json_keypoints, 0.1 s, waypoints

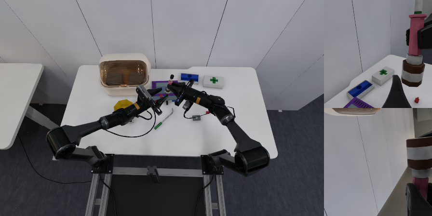R 286 -69 403, 49 87 -4, -86 49 15, 14. L 270 -29 361, 60 -80 -7, -80 -60 -3, 45. Camera -175 -42 1079, 45 2 -89, 1 -100 -2
{"right": {"points": [227.3, -173.7, 407.5, 300.9, -77.6, 400.5, 271.5, -60.8, 405.7]}, "left": {"points": [198.3, 66.7, 369.0, 244.0, -48.5, 359.7, 295.9, -10.0, 362.0]}}

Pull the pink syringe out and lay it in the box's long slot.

{"right": {"points": [225.8, -173.2, 408.0, 293.9, -74.1, 402.0, 276.8, -64.2, 404.9]}, "left": {"points": [208.9, 51.1, 366.6, 253.9, -64.5, 357.8, 306.7, -25.4, 360.3]}}
